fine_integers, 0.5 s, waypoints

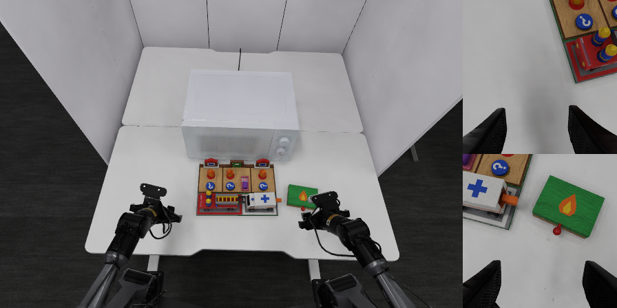R 222 -246 193, 51 14 -85, 26 -96 0, 67. L 226 260 192, 52 -11 -85, -21 -98 0, 50. Camera -93 47 1073, 52 -1 -85, 2 -100 2
22249,-24588,19282,-29254,-3941,-8343,6694,22600,26011,19211,29512,-3138,8437,4998

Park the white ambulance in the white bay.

done
